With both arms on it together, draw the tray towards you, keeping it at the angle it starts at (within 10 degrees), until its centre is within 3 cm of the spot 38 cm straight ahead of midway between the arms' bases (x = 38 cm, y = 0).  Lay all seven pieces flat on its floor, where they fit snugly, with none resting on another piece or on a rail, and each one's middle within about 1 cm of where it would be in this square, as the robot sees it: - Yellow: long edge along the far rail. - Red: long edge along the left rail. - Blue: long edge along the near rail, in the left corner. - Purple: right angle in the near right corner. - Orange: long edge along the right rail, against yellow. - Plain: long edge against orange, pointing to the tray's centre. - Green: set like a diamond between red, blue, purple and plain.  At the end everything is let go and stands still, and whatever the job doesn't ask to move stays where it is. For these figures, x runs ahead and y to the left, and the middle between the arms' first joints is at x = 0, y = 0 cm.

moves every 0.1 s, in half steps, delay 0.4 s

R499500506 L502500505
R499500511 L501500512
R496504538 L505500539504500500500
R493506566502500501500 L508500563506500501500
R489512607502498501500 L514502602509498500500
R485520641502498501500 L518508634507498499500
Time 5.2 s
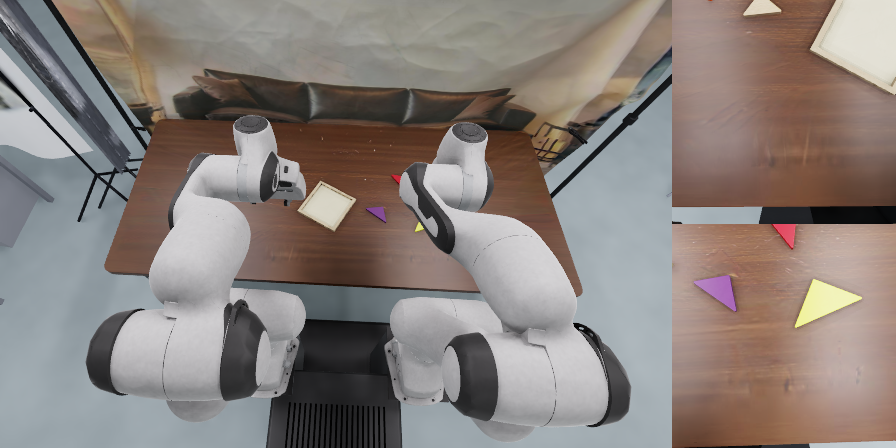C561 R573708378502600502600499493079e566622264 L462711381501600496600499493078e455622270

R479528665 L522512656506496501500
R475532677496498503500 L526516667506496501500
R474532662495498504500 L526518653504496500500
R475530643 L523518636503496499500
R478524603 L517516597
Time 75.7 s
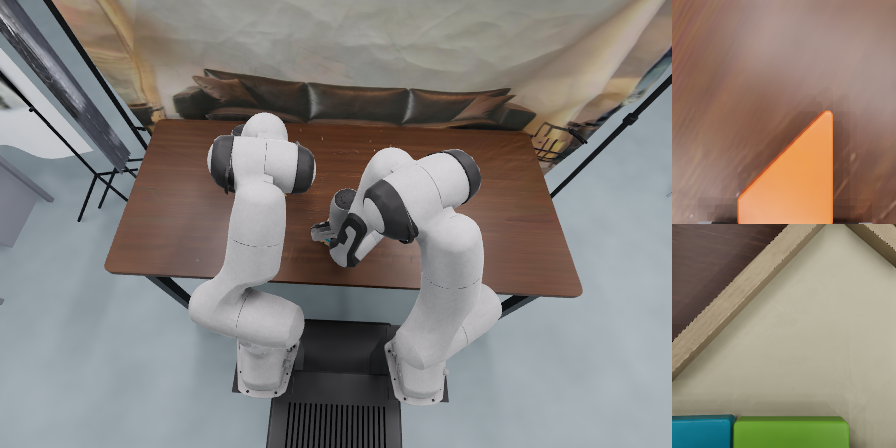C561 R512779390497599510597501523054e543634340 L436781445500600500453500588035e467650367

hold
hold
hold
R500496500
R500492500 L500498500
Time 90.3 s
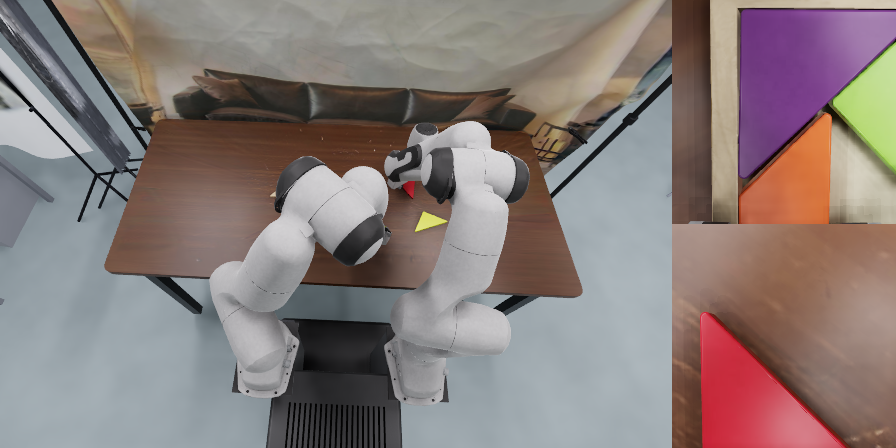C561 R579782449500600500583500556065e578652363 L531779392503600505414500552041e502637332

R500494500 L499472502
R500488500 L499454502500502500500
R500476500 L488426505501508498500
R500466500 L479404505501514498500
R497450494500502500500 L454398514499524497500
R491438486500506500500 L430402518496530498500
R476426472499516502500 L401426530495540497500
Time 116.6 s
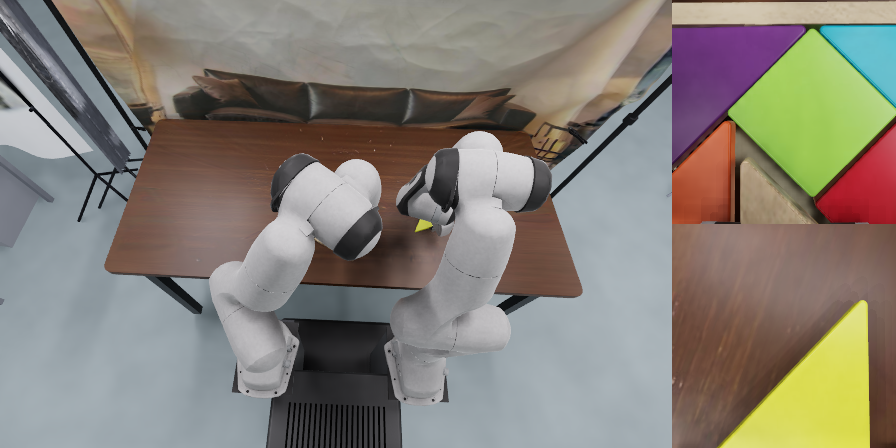C561 R592780408500600501532501405078e575635348 L521779395499600498415500552032e500637333

R502512501 L496498482
R502512501 L497498480
R502512501 L497498480
R502512501 L495498479
R501510503 L495498479
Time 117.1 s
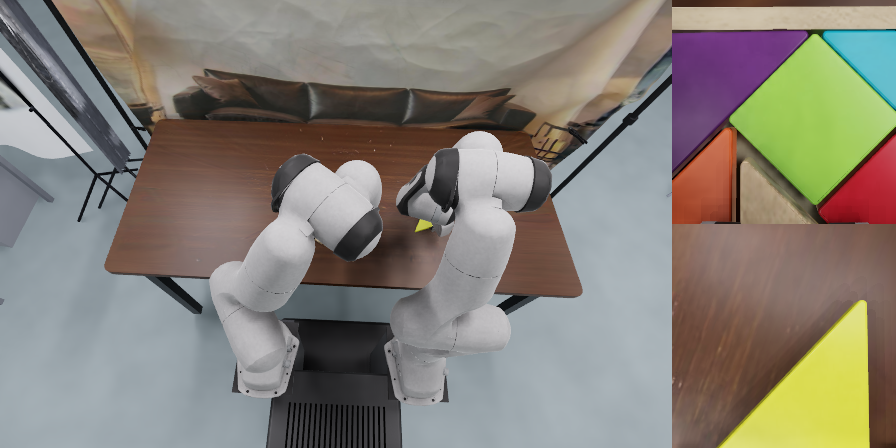C561 R592780408500600501532501405078e575635348 L521780395499600498415500552032e501637333

R503510504 L495498479
R502506505 L496498478
R503504508 L495498479
R503502508 L497498480
R503500508 L497498485
R501500507 L497498489
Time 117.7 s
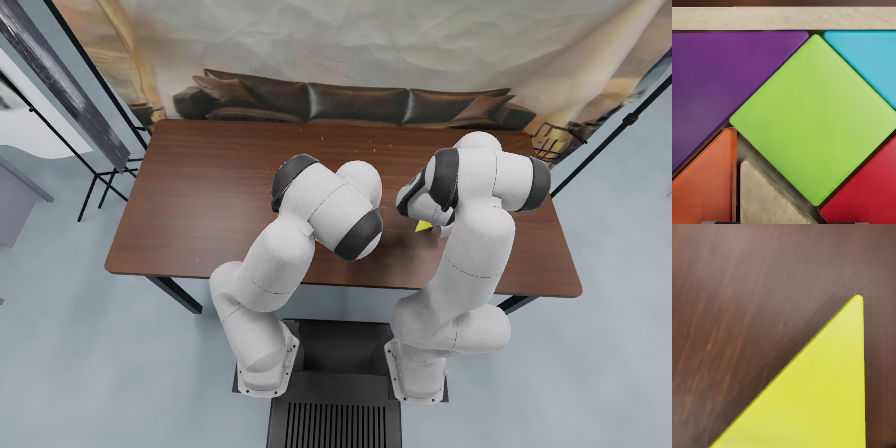C561 R592781407500600500532500405078e575636349 L521780394499600499415500552032e500636333

R500500504 L499498493
L500498496
hold
hold
hold
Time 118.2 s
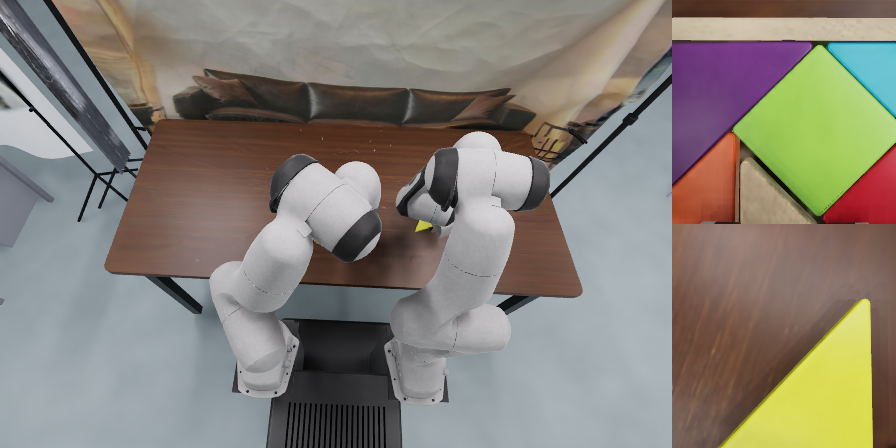C561 R592781408501600501532501405078e575636349 L520780392499600498415500552032e500636332

hold
hold
L500500500
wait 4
R500498500497500501495 L500498500500500500514
R500498500497500501495 L500498500500500500509
R500498500497500501495 L499500502500500500505
R500500500497500501495 L498500504
R500500500498500499495 L500500504
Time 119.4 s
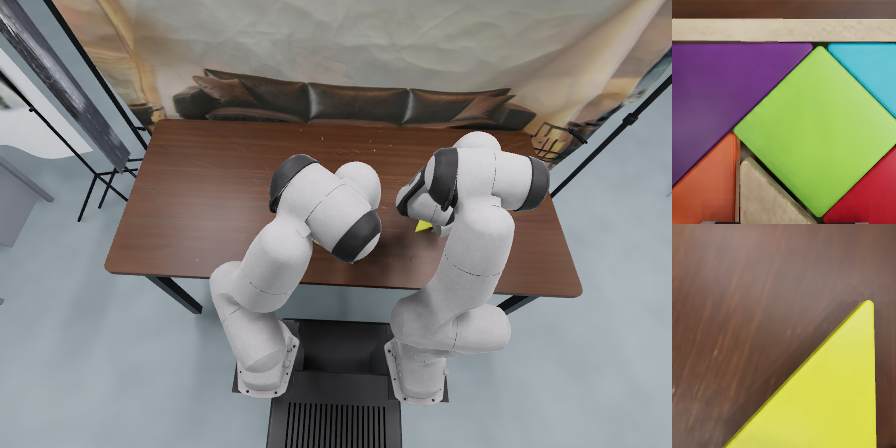C561 R592782408501600501532501405073e575636350 L520779391499600498415500552036e500635332

R500500500500500500495 L500500504
R501500498500500500495 L500500504
R501500498500500500495 L500500504
R501500498500500500508 L500500504
L500500504
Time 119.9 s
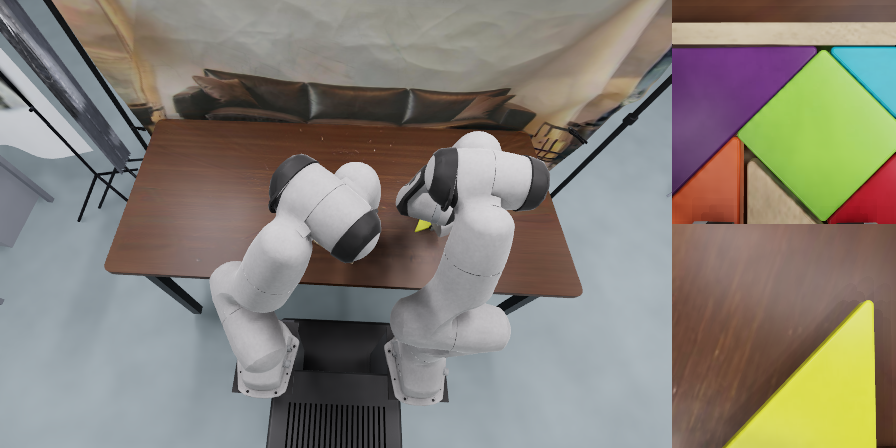C561 R592782408500600500532500405065e575636350 L520779391499600497415500553038e500635332

L500500504
L500500504
L500500504
L500500504
L500500504
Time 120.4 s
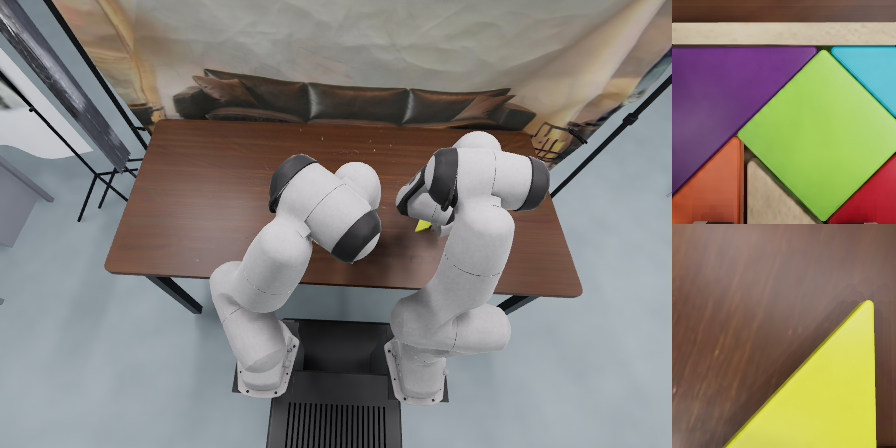C561 R592782408500600500532500405065e575636350 L520779391499600498415500552038e499635332

L500500504
L500500504
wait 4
R500498500 L502496501
L502492501
R498494499 L499474502
R498488499 L498456499
R498480499 L486426497
R498470499 L477404492
R494456499500490500500 L450392487
R488444498500482500500 L427390480
R467432494500458500500 L399408477
R450426487501440498500 L381426474498498499500
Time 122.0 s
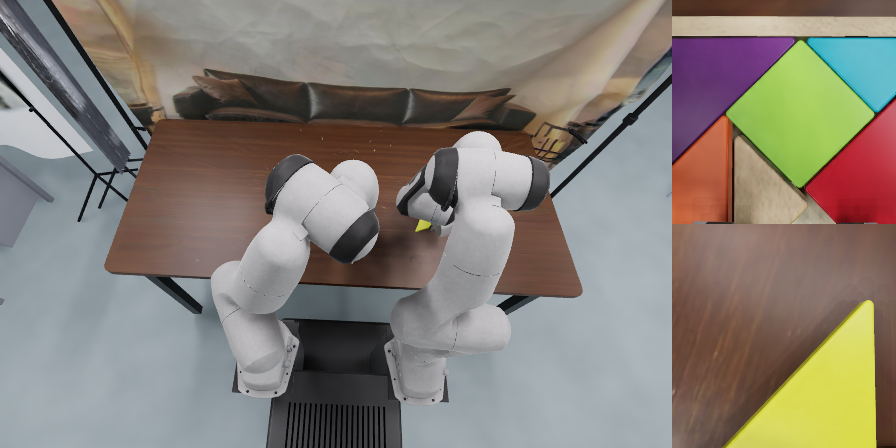C561 R592781408500600500532500405065e575636349 L519773395499600499415500553038e495632329

R420422481501416498500 L364454474
R397422473501398498500 L355474476
R374426468499382497500 L349490482
R360428465499370497500 L344496488500500496500
R352436463501362498500 L345498494
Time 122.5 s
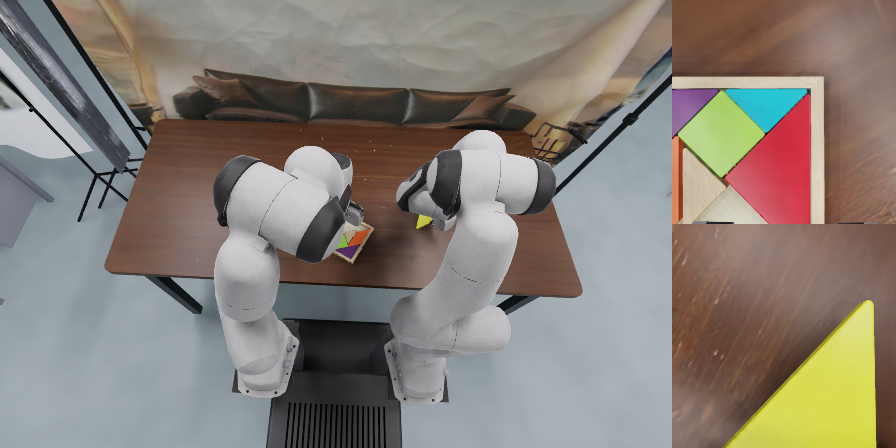C561 R585772410499600500560501420065e573631342 L498757398498600500415498553038e477622324

R348444463501358498500 L351496496504504497500
R350454462502356496500 L369496495504504497500
R356464465503358495500 L385496496504504497500
R370474468503366495500 L411498494504506497500
R382480470503372495500 L429500494504506497500
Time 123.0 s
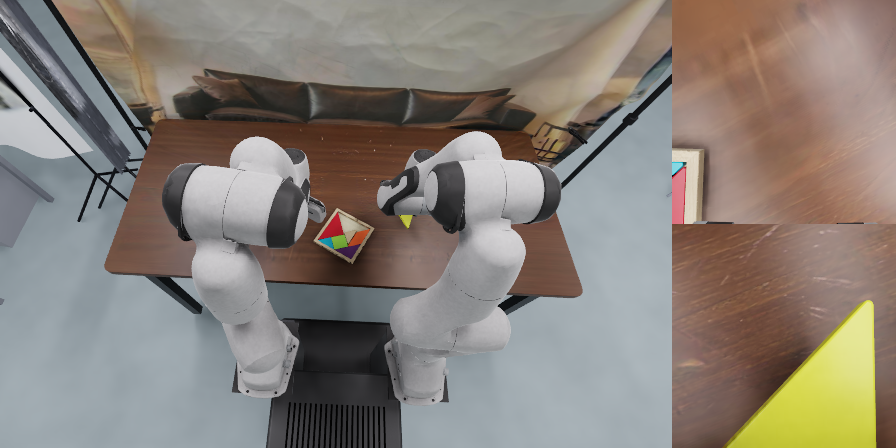C561 R561763407498600500598502482065e569625334 L470756399498600498414499550038e465619323

R407486476503388495500 L455500492504504497500
R423486483503402495500 L472500492
R448488491502426496500 L490502493
R466490496502444496500 L499502493
R481490501502466496500 L504502493
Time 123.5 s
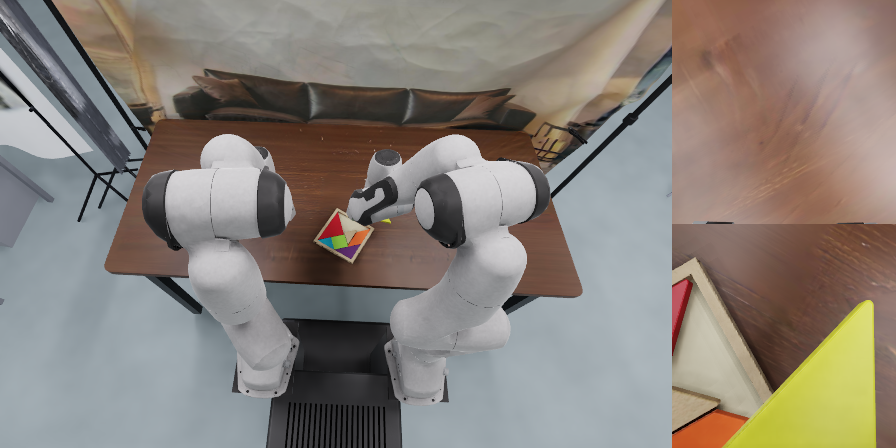C561 R534760401498600500575501566065e563624330 L450756400498600499414499551038e459619323

R492492503502480496500 L504502493
R496492503500490496500 L504502493
R496492503500492496500 L504502493
R496492503500494496500 L504502493
R495492504502494496500 L504502493
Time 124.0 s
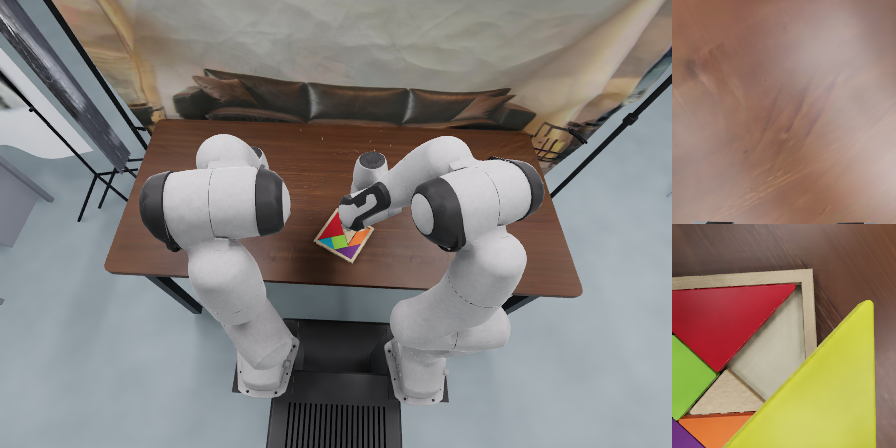C561 R529760400498600500555501584065e562624330 L449756400498600499414499552038e458619324

R496494503 L505500494
R497496501 L505498496
R498496499 L505498498
L503498499
L502498501
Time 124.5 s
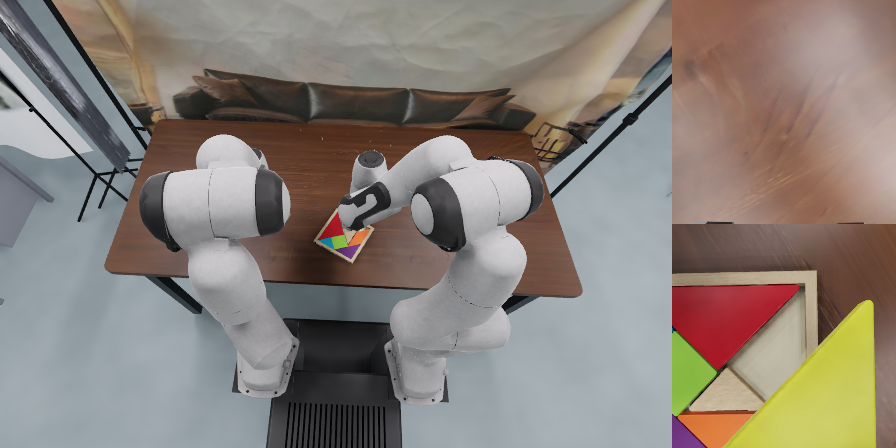C561 R529759401499600500552501585065e562624330 L449756399499600500415499552038e458619323

hold
hold
hold
hold
hold
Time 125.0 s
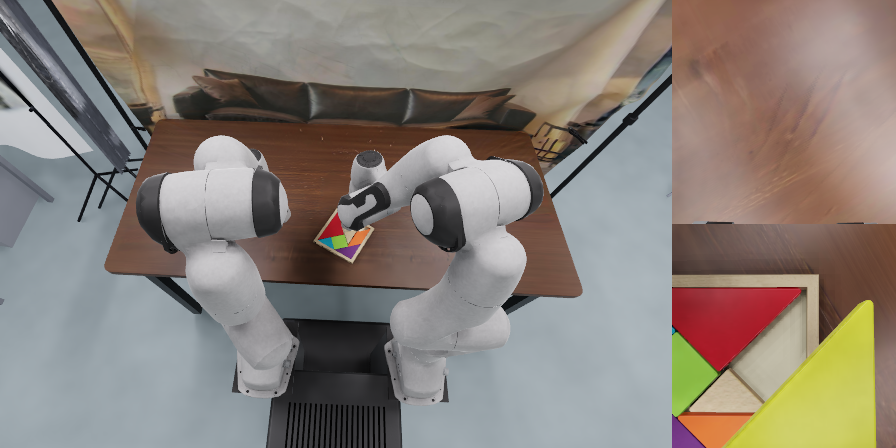C561 R528759400500600500551500586065e562623330 L450756399500600501415500552038e457619323

hold
hold
R508502497 L500500500499502502495
R515502497 L502500501499502502495
R539500495 L515500501499506502495
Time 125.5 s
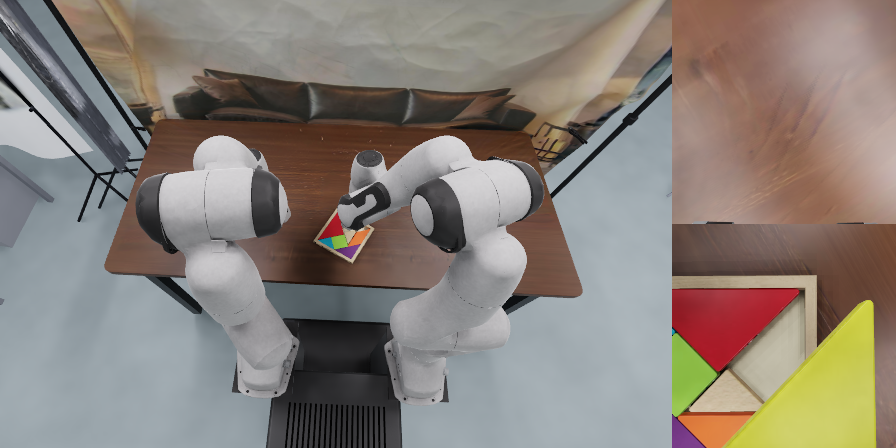C561 R528758401500600500552500586065e562623329 L450756399500600501415500552038e457619323

R558498492 L527500500499510502495
R590494488 L551500502499518502495
R612490484 L572500501499524502495
R633488484 L600500503499534502495
R641488481 L623502503499540502495
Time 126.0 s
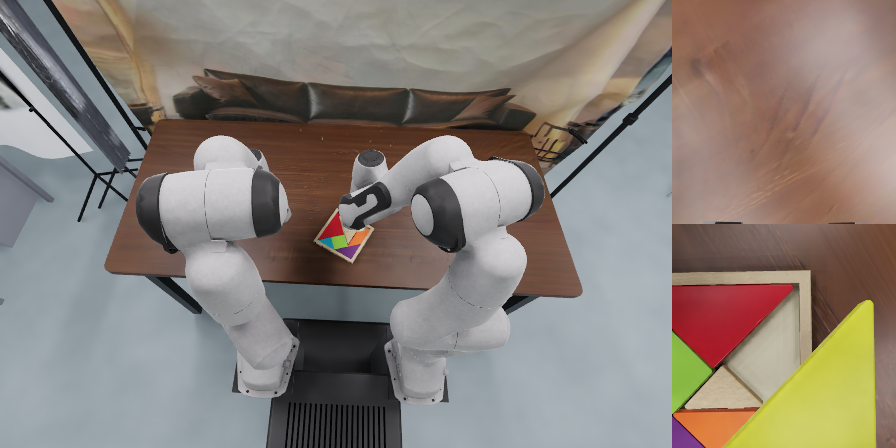C561 R532759401501600500553500585065e563623328 L452756399500600501416500554022e458619323

R637490479 L642504504499546502495
R631492478 L655504506499550502495
R609494481 L664508511499552502495
R592496483 L666516515498552504500
R564500486 L661528516499552506495
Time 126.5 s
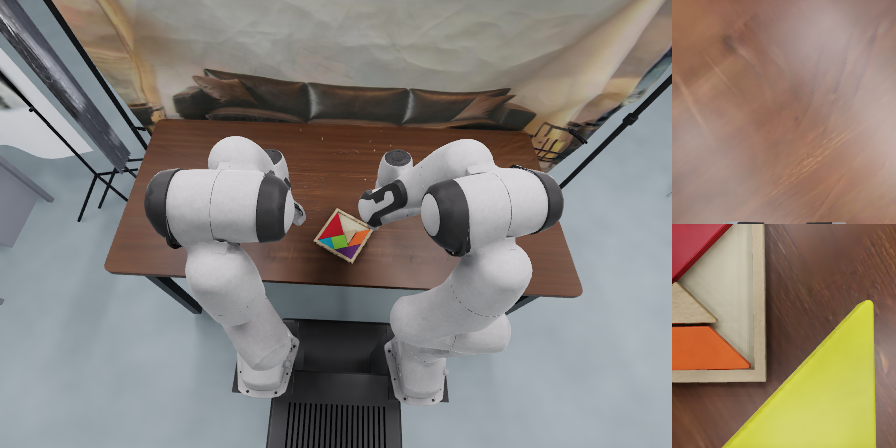C561 R556757399502600499552500585065e567621324 L472756398501600501430500571005e463619323

R541500490 L655540518498550508500
R523502491 L642552518497546510500
R510502494502498505500 L630560518497542510500
R505502494503498504500 L606570517497534510500
R505502494504498505500 L591576516496528507500
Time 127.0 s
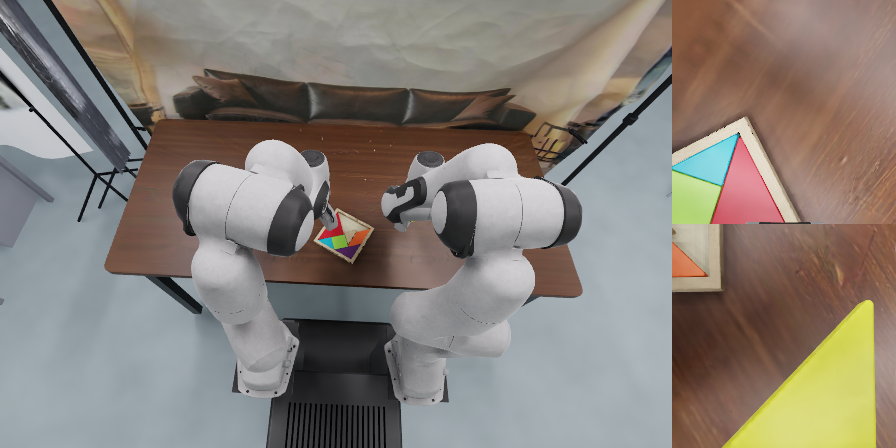C561 R571756398502600499552500585065e570620321 L502756398504600502457500590000e474621324

R505502494503498504500 L564580515496518507500
R505502494504498505500 L544584516497512505500
R505502496 L523580517500506504500
R504500497 L511576517
L506566514
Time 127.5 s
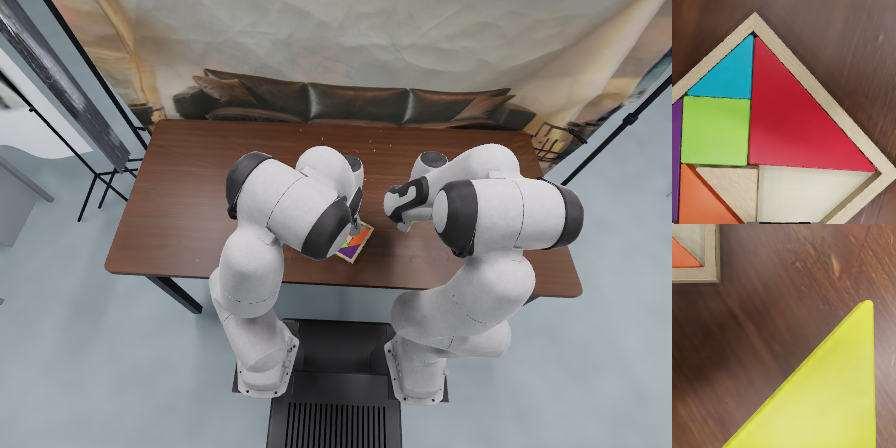C561 R571756397502600499552500585065e570620321 L519763399502600501475500597000e487627328

R496500500 L507558513
R495500502 L508548511
R495500502 L508542511
L508538511
L509536509
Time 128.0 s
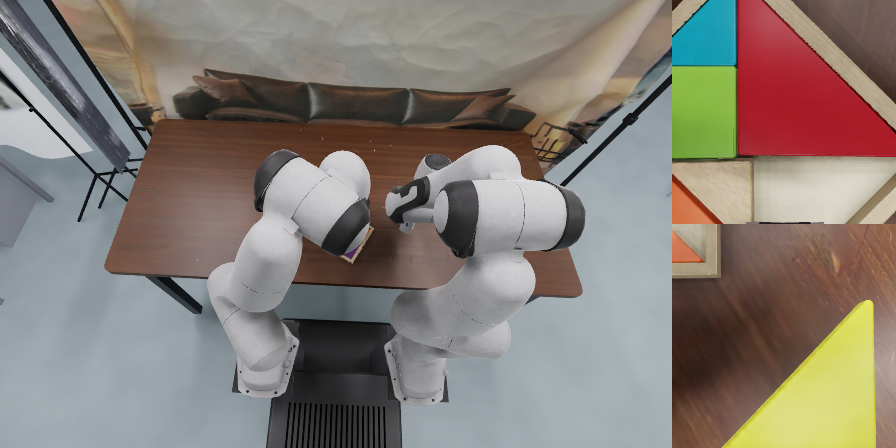C561 R572756397500600500552499586065e570620320 L521774399500600501478499597000e495633334

L509534509
L509534509
L507530508
L507528508
L507526508
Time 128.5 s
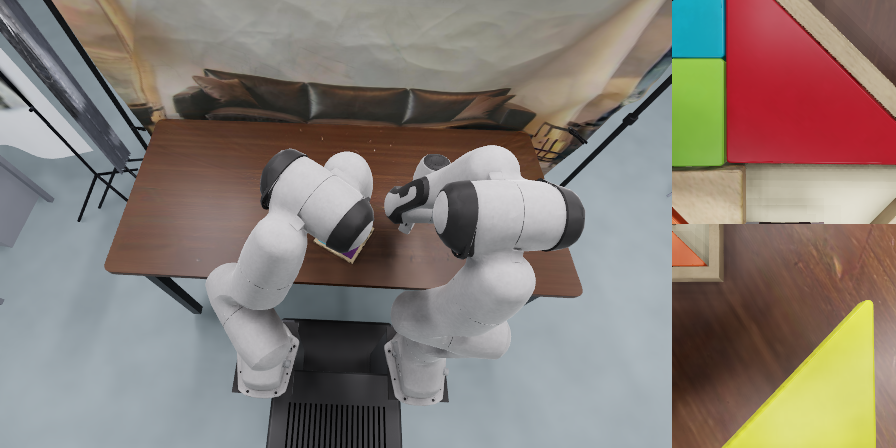C561 R572756397500600501551499586065e570620320 L521777400500600501478499598000e496635336

L507524508
L507522508
L507522508
L507520508
L506516505
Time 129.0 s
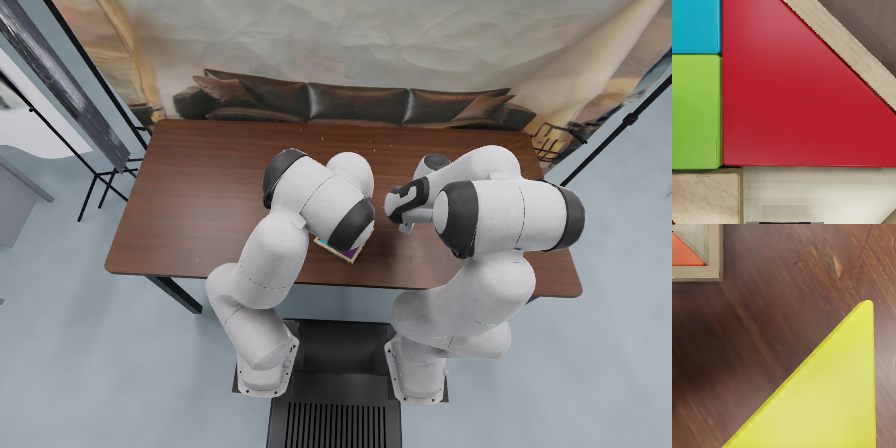C561 R572756397500600501552499586065e570620320 L521778400500600501478499598000e497636337

L504510505
hold
hold
L499492497
L499492497
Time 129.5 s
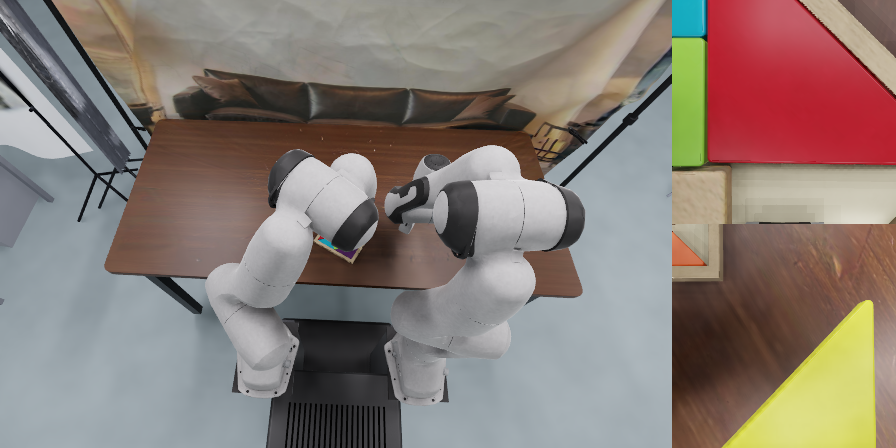C561 R572756397500600501552499586065e570620320 L522781401499600500478499597000e499638338

L498492495
L498492495
L498492495
L498492495
L498494495
L498494495
L498496495
L497496494
L496498495
L497500496
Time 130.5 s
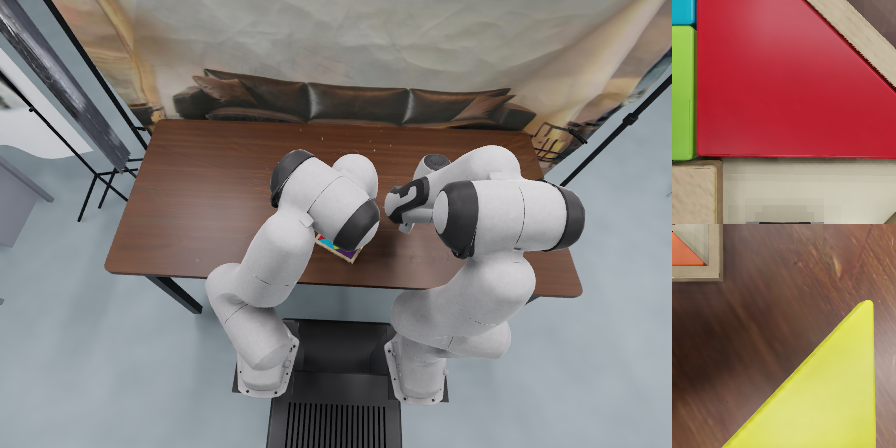C561 R572756397500600501552499586065e570620320 L523781401500600501478499597000e500639338

hold
hold
hold
hold
L500500500
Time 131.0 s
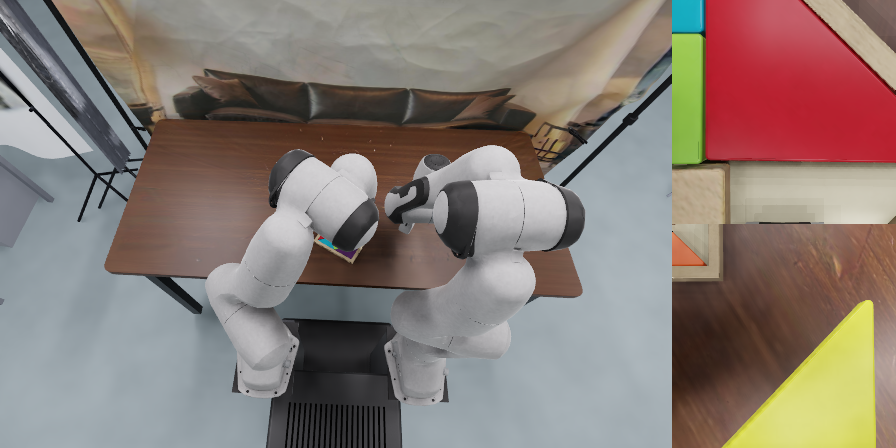C561 R572756397500600501552499586065e570620320 L522780400500600501478499597000e499638338

L499502497
L498502495
L497504492
L498502490
L498502490
L498500490
L498500490
L500498491
L500498491
L500498491
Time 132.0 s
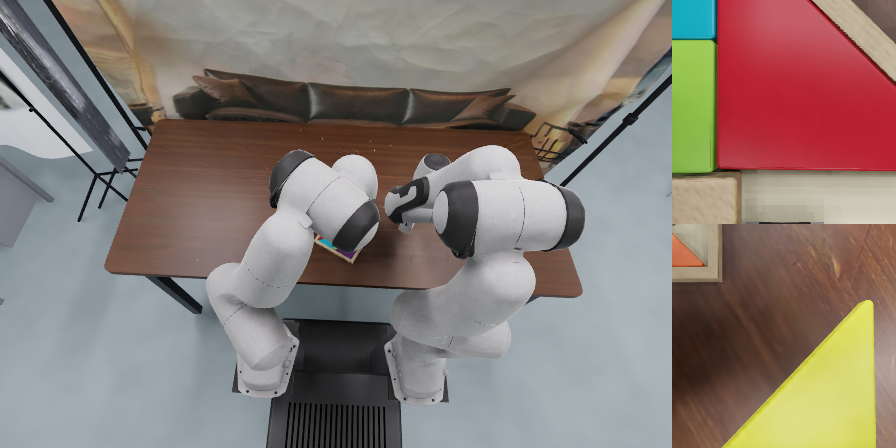C561 R572756397500600501552499586065e570620320 L522781399499600500478500597000e499638337

L500498491
L502498492
L502498492
L504498493
L504498493
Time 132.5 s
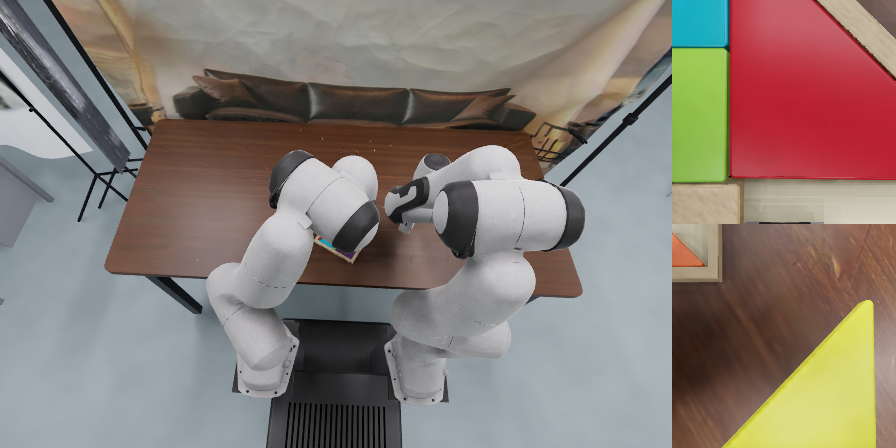C561 R572756397500600501552499586065e570620320 L521781398499600500478500597000e499638337

L504500493
L504500493
L504500493
L502500492
L502500492
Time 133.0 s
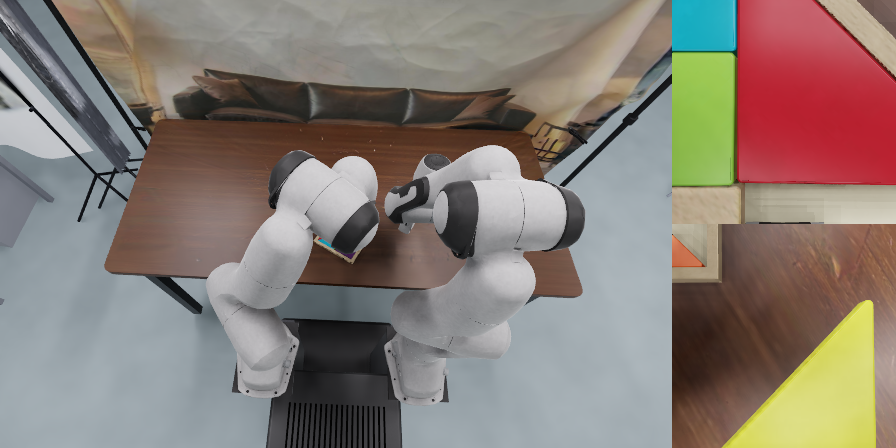C561 R572756397500600501552499586065e570620320 L521781397499600501478499597000e499637336

L502500492
L503500495
L503500495
L504500497
hold
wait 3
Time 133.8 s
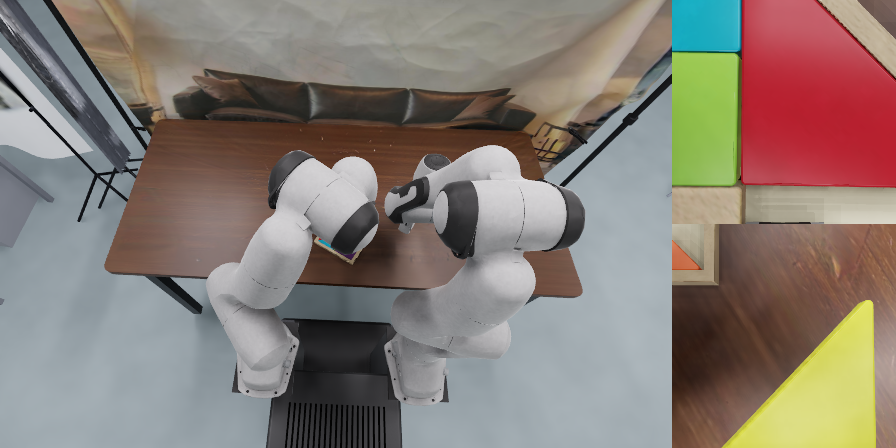C561 R572756397500600501552499586065e570620320 L521781396499600501478499597000e499637336

hold
L497500505
L497498510
L497494510
L497490510
L498472508
L495454506
L481428506
L468408501
R498500499 L444394495
R496500500 L423390491
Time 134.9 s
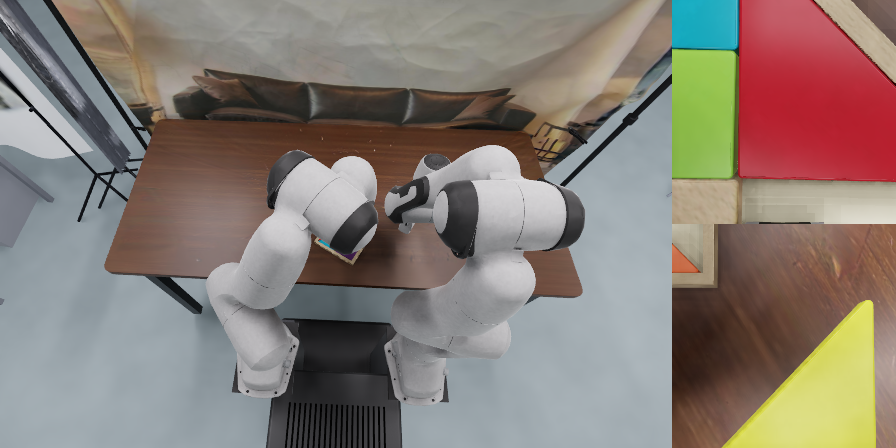C561 R572756397500600500552500586065e570620320 L521778397501600502477499597000e496634334

R480502499 L398404487
R466502500 L379422486
R439504500 L359448485
R417504499 L346470487
R394506501 L338484490
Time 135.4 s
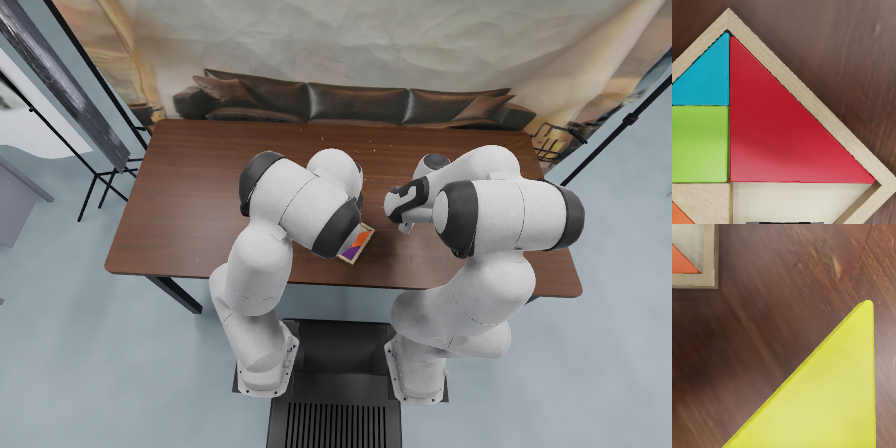C561 R571756397500600500552500586065e569620320 L512762399501600502479498598000e485627328

R380506501 L330492497
R373508501 L334494501
R373508501501500498500 L340494504
R384510502 L355494505
R393510505 L368494506
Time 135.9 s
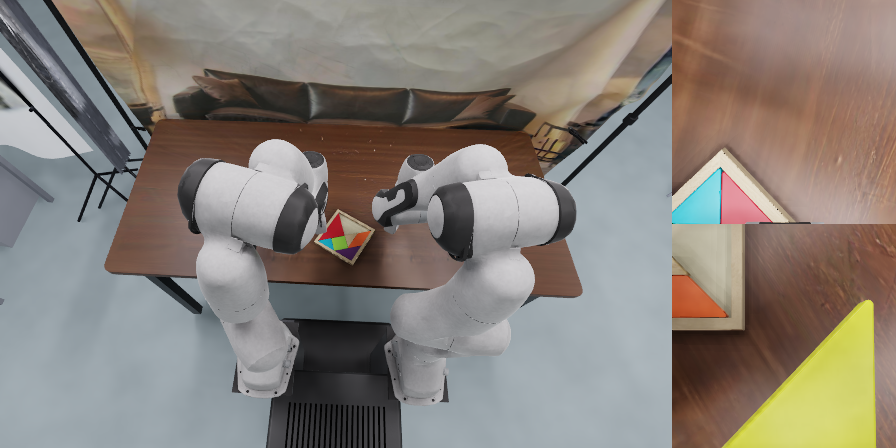C561 R556757397500600500552500585065e567620322 L485757398501600500476500597000e468620324

R419508505 L392494504
R436506505 L410494505500504504500
R463504506 L435494504500504504500
R479504505 L453494505500504504500
R493502505 L469494504500504504500
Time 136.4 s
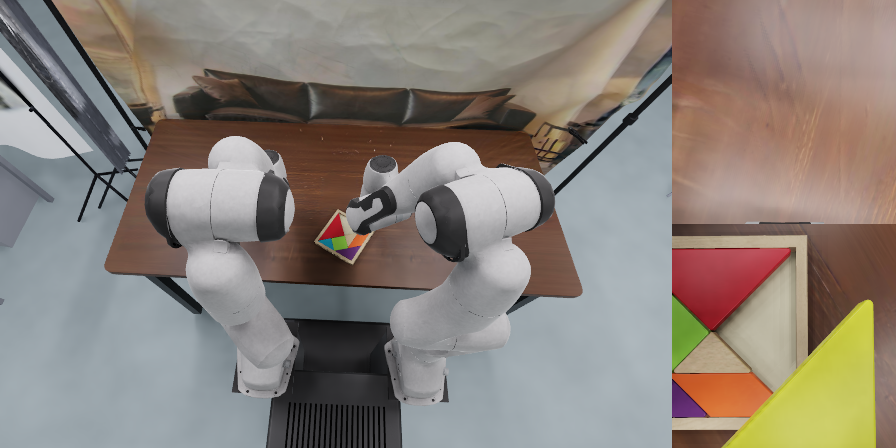C561 R533758396500600500553500585065e562621325 L458756398501600500476500597000e460619323

L479494505500504504500
L483494507500504504500
L484494505500504504500
L484494505500504504500
L484494505500504504500
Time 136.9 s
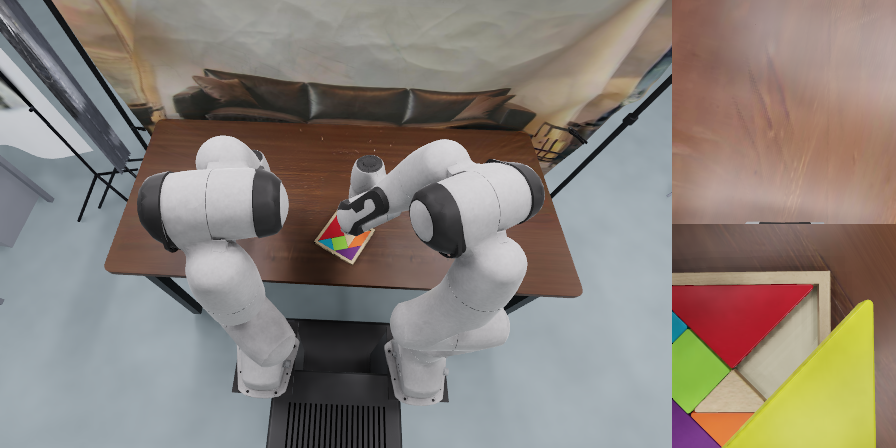C561 R528759397500600500553500585065e561622327 L452756398501600500476500597000e458619323

L486494506
L490494506
L495496506
L500498504
hold
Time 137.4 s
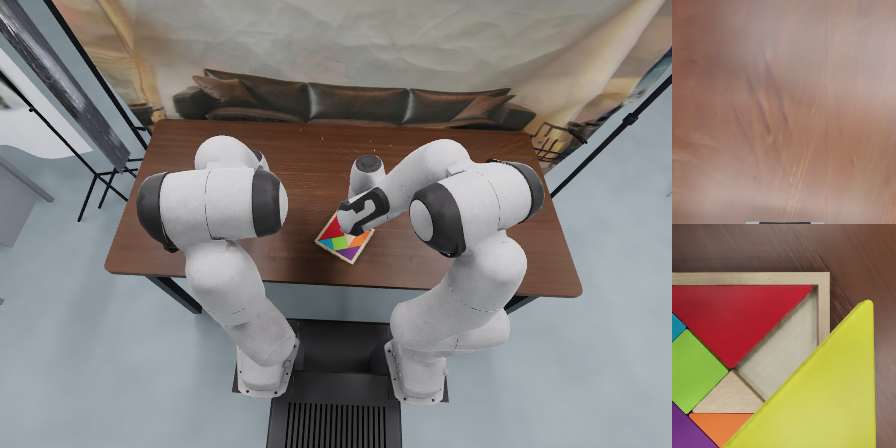C561 R528759397500600500553499585065e561622327 L450756398500600500478500598000e457619323

hold
hold
hold
hold
hold
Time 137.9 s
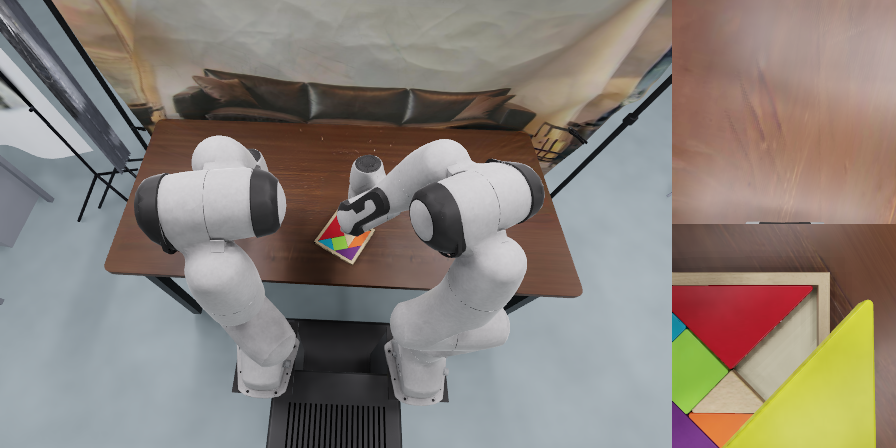C561 R528759397501600500552499585065e561622327 L449756399500600501478499598000e457619323

R496504498498500499500
R495506497497500496500
R488518496493502492500
R481528497490502488500
R472540497490502485500
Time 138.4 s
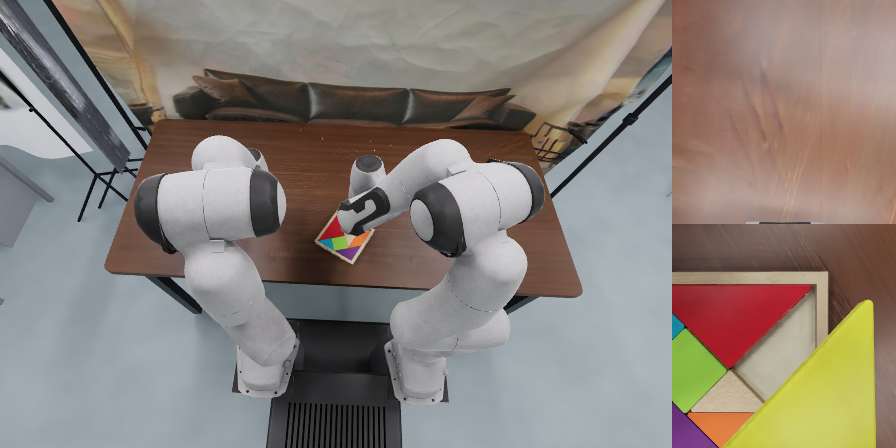C561 R528759397501600500553499585065e561623328 L449756399500600500477500597000e457619323

R467550499489502483500
R470558500490502485500
R477560501492502489500
R487556504495500493500
R493550505
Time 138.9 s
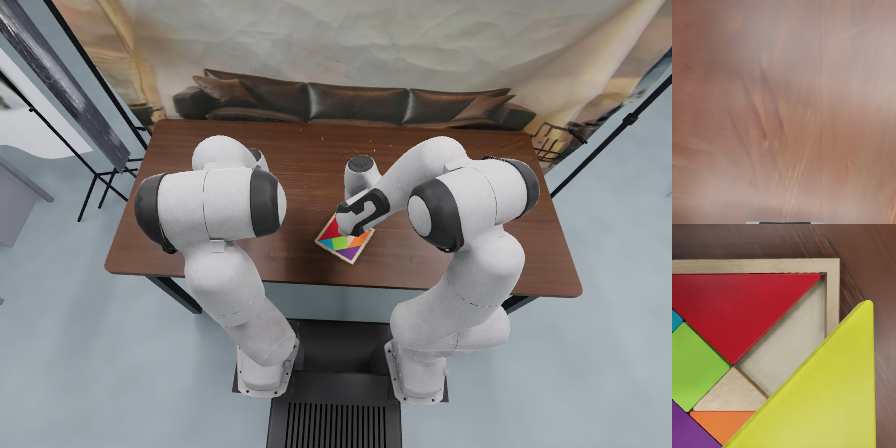C561 R526763396508600495553500585065e560625332 L450756399500600500478500597000e457619323

R497540505
R497534505
R495526504
R493522505
R493518505
